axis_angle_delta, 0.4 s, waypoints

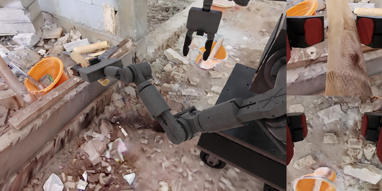R 432 -293 340, 0 0 -100, 98 19 0, 106. L 879 237 400, 86 -29 -41, -34 -94 -4, 21. Camera 135 823 1058, 37 -61 -70, -84 -54 2

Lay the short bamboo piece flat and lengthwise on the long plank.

right position: 0.0 0.0 -0.1; rotation: 0.03 0.59 -0.81 0.3
left position: 3.9 0.7 -3.3; rotation: -0.15 -0.18 0.97 2.5; gripper: 1.2
